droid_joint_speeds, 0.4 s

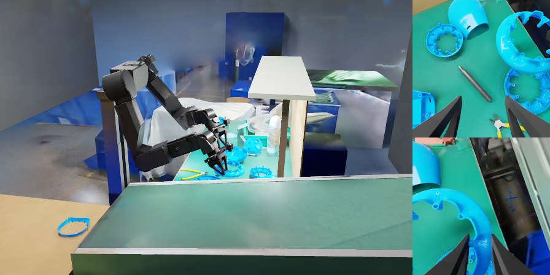R joints -19 2 -4 -95 7 -17 81, 489 -292 118, 51 -22 -83, -40 -92 0, 27. L joints 40 -3 -58 92 28 31 -75, 467 -89 166, 48 -35 -81, -54 -84 4, 55. Camera 562 -1766 818, -10 93 -34, 99 10 0

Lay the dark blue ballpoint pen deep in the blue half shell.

[0.29, -0.01, 0.00, -0.28, -0.05, 0.03, 0.00, 1.00, 0.04, -0.22, 0.10, 0.09, 0.19, -0.01, -0.04, 0.44]
